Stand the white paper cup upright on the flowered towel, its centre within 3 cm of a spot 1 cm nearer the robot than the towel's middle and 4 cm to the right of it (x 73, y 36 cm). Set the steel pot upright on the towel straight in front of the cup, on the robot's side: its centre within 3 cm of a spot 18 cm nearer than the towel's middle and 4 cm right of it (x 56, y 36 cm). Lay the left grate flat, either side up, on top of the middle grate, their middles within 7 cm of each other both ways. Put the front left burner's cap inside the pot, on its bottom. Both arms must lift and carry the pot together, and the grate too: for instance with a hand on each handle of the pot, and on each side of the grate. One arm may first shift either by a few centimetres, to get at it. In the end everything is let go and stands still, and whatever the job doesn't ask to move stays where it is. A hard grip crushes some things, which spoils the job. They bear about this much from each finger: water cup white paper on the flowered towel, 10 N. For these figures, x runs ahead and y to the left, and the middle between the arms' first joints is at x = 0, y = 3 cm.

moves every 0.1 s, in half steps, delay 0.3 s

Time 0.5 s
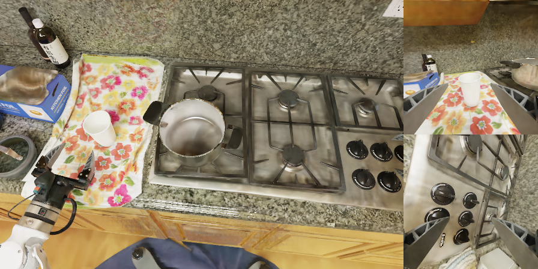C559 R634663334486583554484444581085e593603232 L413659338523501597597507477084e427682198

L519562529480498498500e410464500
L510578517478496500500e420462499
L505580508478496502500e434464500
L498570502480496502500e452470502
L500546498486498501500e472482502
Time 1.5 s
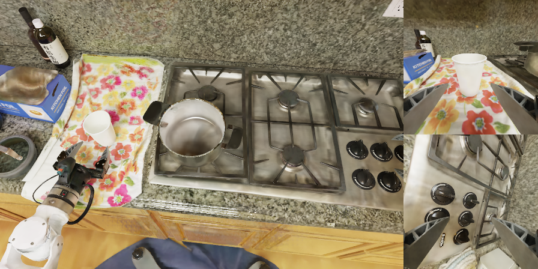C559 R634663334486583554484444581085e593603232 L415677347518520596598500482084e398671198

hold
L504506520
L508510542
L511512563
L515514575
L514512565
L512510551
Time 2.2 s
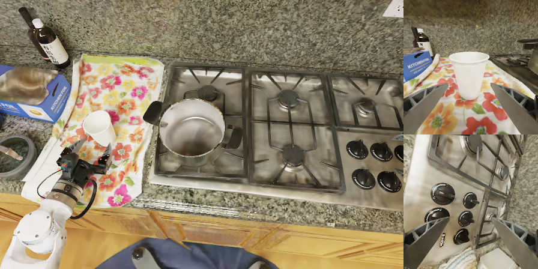C559 R634663334486583554484444581085e593603232 L416679354518521596598500482084e399672204

L507506530500500500495
L505502514500500500495
L502498504500500500495
L502498502500500500495
L502498502500500500495
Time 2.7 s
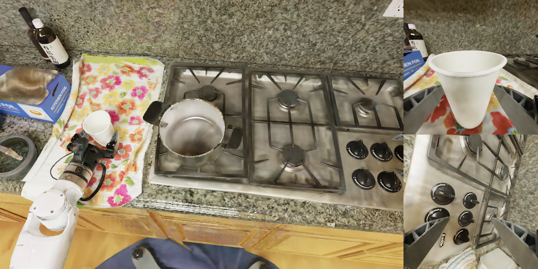C559 R634663334486583554484444581085e593603232 L418682365518521596598500482080e401672215

L502498502500500500495
L502500500500500500495
L502500500500500500495
hold
hold
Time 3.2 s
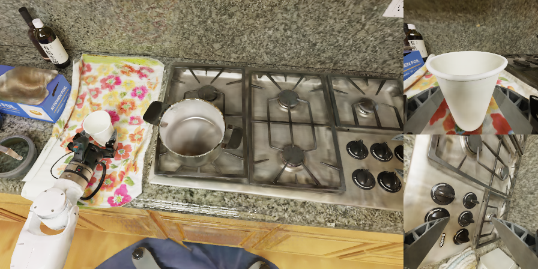C559 R634663334486583554484444581085e593603232 L419682365518521596598500482072e401672216

hold
L501484506
L501468510
L506462546
L511468577
L517482599
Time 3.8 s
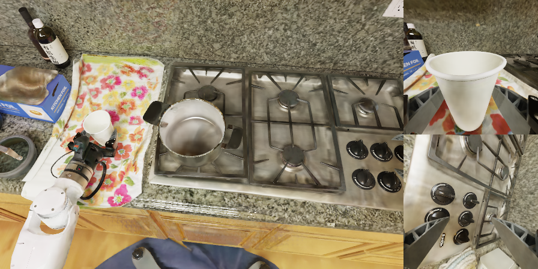C559 R634663334486583554484444581085e593603232 L419681366518522596598500482071e402671218

L518492611
L514504589
L509514561
L505526530
L501524514
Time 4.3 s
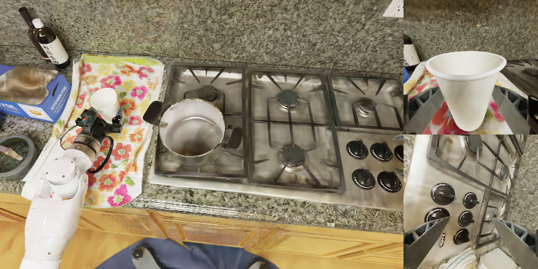C559 R634663334486583554484444581085e593603232 L422677389518521596598500482071e408667236

L498514504
hold
hold
hold
R480496502501508506500 L500500498500500500514
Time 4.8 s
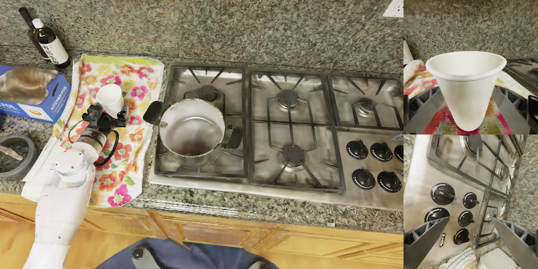C559 R634663334486583554484444581085e593602232 L423681393518521596598500482071e411664242

R458492504501516510500 L500500498500500500514
R424484503502528518500 L497496484498500500508
R402480502502538524500 L491492471
R384478502504538528500 L485480447496500500500
R384476504504538528500 L484474427492500503500
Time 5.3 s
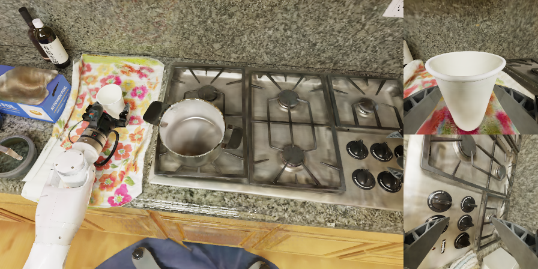C559 R626662335489582556500444583085e597600224 L423682392518522596598500482084e410665240

R384478504504538528500 L494454428490500503500
R384478506504540528500 L506442435488502503500
R384480506502540528500 L526418454486506505500
R382480506502538526500 L537410467483506508500
R380484506500538524500 L550398476482506506500
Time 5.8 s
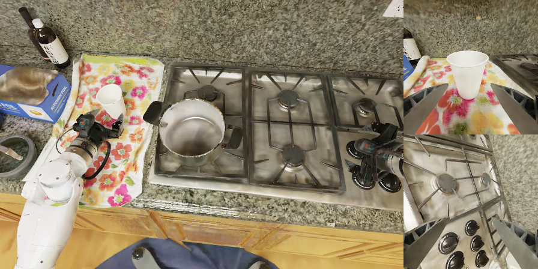C559 R598657337492578562546447571085e602599214 L422675376518532593598499481084e403666233

R378488506500538526500 L556404477482508506500
R376492507500538526500 L574422478480510506500e424384555
R378500505498538524500 L576444471475508512500e423354557
R374506503498540526500 L594470468471508513500e457358564
R366500506500544528500 L602482467469508513500e490372569
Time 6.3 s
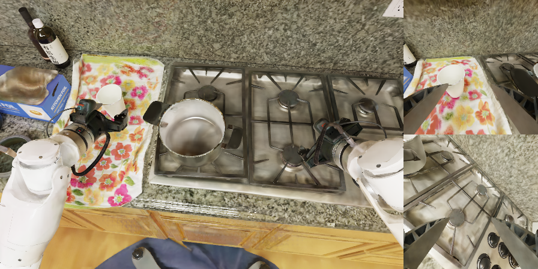C559 R572651339498575567579460547085e600599218 L433656369522547585597499476084e399658239

R352504505499550530500e435460586 L598498473471508513500e518400567
R345510499497554532500e418452593 L589502482479508512500
R345508497497552530500e406456596 L565504488487506507500
R354510501496544526500e401470589 L545502492490504503500e520464524
R392510505499528516500 L518500498e501464510
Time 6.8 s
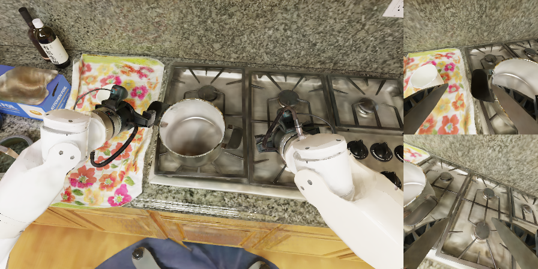C559 R543650343505573568598485509085e590598234 L458651362522569569595500469084e394630254

R422506505501518510500
R458504502499508506500 L496502498
R482502500
hold
hold
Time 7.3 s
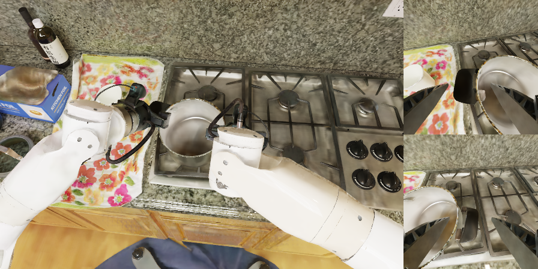C559 R521651343511575565598500483085e575593248 L464651361523572566595500467084e398624259

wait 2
R501522508 L501520510
R502544518 L502540522
R503556516 L502552522
R501552514 L502548518e500488502
R501530510500500498460 L501528510498498500460e494472503
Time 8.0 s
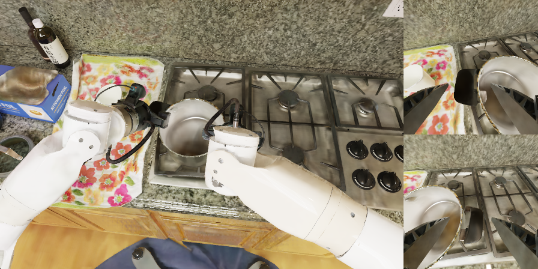C559 R520656345511576565599501483085e573594249 L464655363523571566595500468084e398624259

R503510506500500498460e494492503 L493508507500498504460
R500498504502500500460e496488498 L498498504502500502461
R500498502502500500470 L500498502500500500468
R500498502500500500470 L500498502500500500468
R500498502500500500470 L500498502500500500468
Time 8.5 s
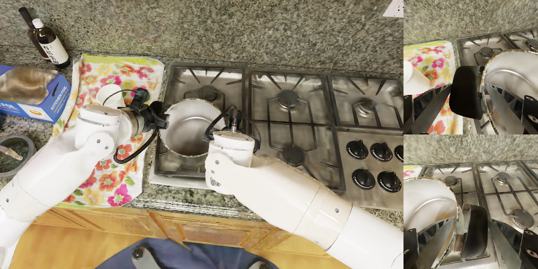C559 R520662347511576564598500483061e572596251 L464661366522572566595500468063e398623259

hold
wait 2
R496480500 L496480500
R492462499 L492462499
R462458499 L462458497
R436466498502496500490 L433466494502496500490e455464470
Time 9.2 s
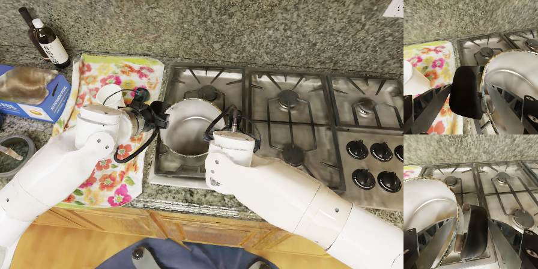C559 R520662347511576564598500483061e570595251 L464661365522573565595499468063e397622258

R405482494 L402482486e440466453
R387490492502496500490 L386488484502496502490
R377496491502494500490e412478526 L376496481502494502490
R381498490502494500490e407478520 L378498480502494500490
R381492490502494498490 L380494482502494500490
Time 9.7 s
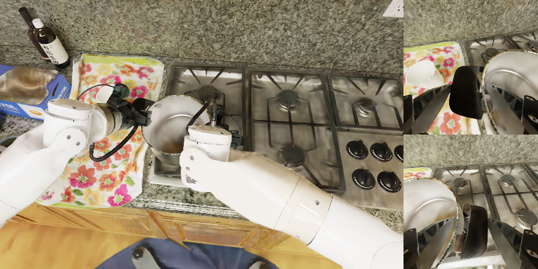C559 R506656345510576564599500484061e562592254 L450655363522572566595499469063e390617253

R379494488 L378494482500494500490
R379496488502494498490 L378496482500494500490e465480443
R379498488502494498490 L378498480500494500490e469480444
R378500486500494500490 L378498480500494502490
R380502486 L380500480500492502490
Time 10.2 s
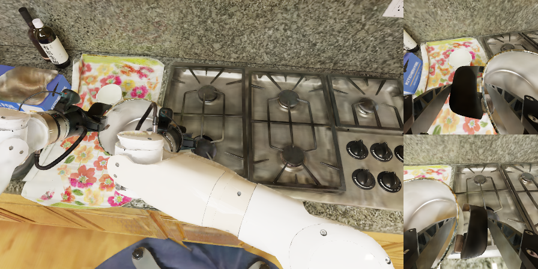C559 R477656343508576565599500488061e540590259 L420655358520572567596499472063e377615238

R405516488502496498490 L404514484500494500490
R425528488 L425528488
R451552490 L453550494
R469568493 L470564497
R485558493 L486554497
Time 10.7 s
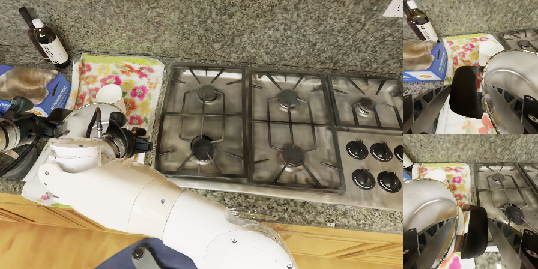C559 R449659340506575565600500491061e516595258 L392658353517572567597500476063e372613226

R494538495 L494536499
R498516498 L498512504
R498506498
R498504498
R498504498
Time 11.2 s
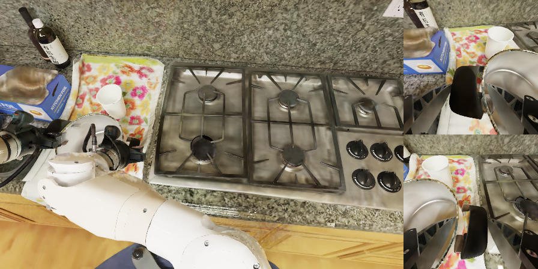C559 R445669340506575566600500491061e510601257 L388669352517572567597499477063e371614224

R498504496
R498504496
R498504496
R500504496
R500504498
R500502498
R500502498
R500502498498498500520 L498498502502498500518
R500500498498498500520 L498496502502498500518
R500474496500500502516 L500476496500500500514
R504444500 L501456490
R517434511 L518438498502498500500
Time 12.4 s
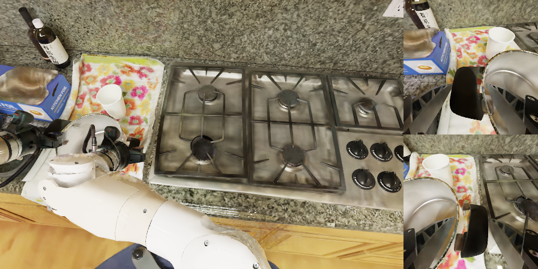C559 R445670339505576565600499493078e511600257 L387668353516572568597500478078e371614224

R532438519 L534442503500496500500
R570464546506502499500 L582464515496496500500
R598488570510500499500 L611484527494494501500
R621504582510502499500 L635498529494496499500
R626506584508502501500 L631498529494492499500
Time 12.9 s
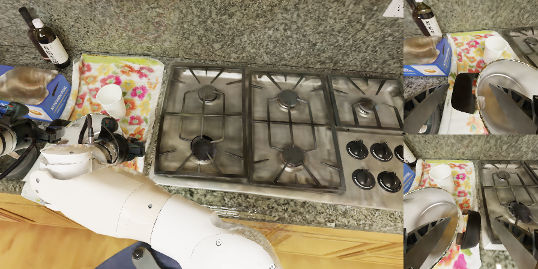C559 R448659340504575566600500494080e515596258 L391658353513573567598500481080e372613227

R625516582508502501460 L631500527492492501500
R627520579508504499460 L635498529492494501500
R625532576508502499465 L629504529492492501500
R621534576510502501484 L627512527492492501500e583480579
R625544574508502499494 L622534524492494501460e582488567
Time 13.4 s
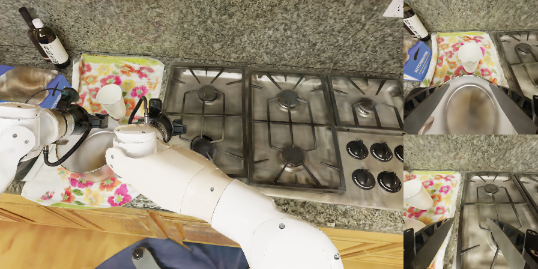C559 R474662359503569572600500495056e534596261 L422657360507577563599500490080e383614245

R621546572508502499500 L612552520494494503460
R618548568508502499500 L598578514496498500471
R616546568508502501500 L587592509496502500490
R595536554506504501500 L557580505
R572526538504504500500 L542558500
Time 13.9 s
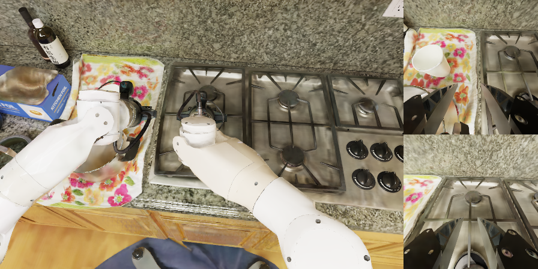C559 R504674379502563578600500498031e546604261 L456666368503580560600499496039e403613263

R534510519 L516530501
R515500507 L506514497
R502496502
R504496502
R504494502
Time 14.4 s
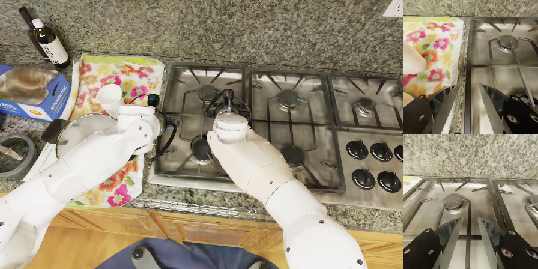C559 R518680387502561579600500497031e548610262 L465678369502581559600500496037e412618267

R504494502
R504496502
hold
hold
hold
hold
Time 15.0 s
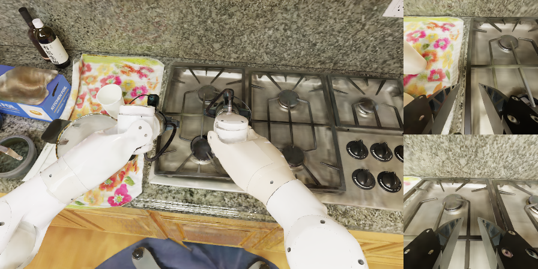C559 R518679387503561579600500497031e547611262 L465678369502581559600500496037e412619267

R497520510 L499522506
R496542520498502500500 L497544514
R491556515 L493554513
R485550511 L493546511
R489530507498500498470 L495526508500500500463
R492514503498500498470 L499508506500500500463
R492504501500498500484 L500498504500500500479
R498502500500500500493 L500498502500502500488
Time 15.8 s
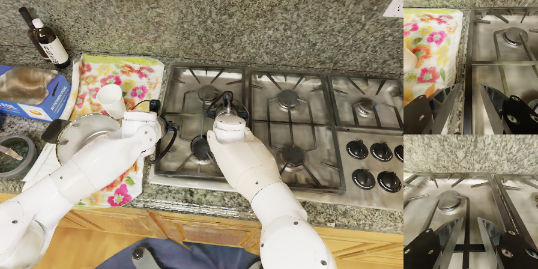C559 R518689391504561579600500495016e540618262 L464688372503581558600500496022e414622268

R498502498500500500493 L500498502502502500488
R498502498500500500493 L500498502502500500488
R498504498
R498504498
hold
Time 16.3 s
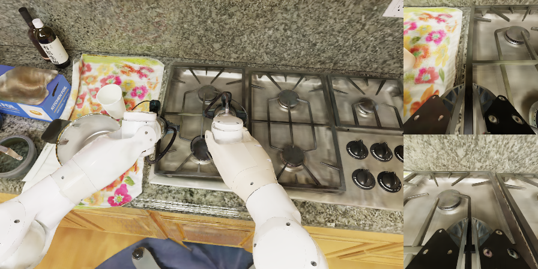C559 R518689392504561579600500495008e537619262 L464688372503581559600500496013e414622268

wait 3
R497486508 L497486506
R494470519 L495474510
R493446517 L495450510
R497420514 L497430508
R511394513506500501493 L511410507
R521378514508500501493 L523400506
